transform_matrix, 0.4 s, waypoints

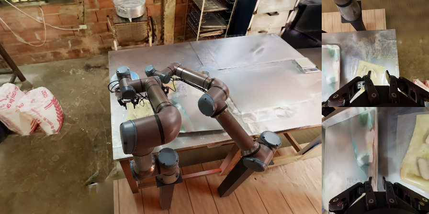R 601 210 64, -3 -35 -94, 7 93 -35, 36. L 410 487 212, 0 0 -100, 7 100 0, 50. Camera -418 432 1167, 63 -12 -76, -19 -98 0
right matrix: -0.997 0.070 -0.028 0.601 0.075 0.934 -0.349 0.210 0.002 -0.351 -0.937 0.064; gripper: 0.036
left matrix: -0.998 0.067 -0.001 0.410 0.067 0.998 -0.002 0.487 0.001 -0.003 -1.000 0.212; gripper: 0.050

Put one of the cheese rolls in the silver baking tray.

right matrix: -0.997 0.075 -0.036 0.601 0.083 0.939 -0.334 0.211 0.008 -0.335 -0.942 0.068; gripper: 0.037
left matrix: -0.998 0.067 -0.001 0.411 0.067 0.998 -0.002 0.486 0.000 -0.003 -1.000 0.213
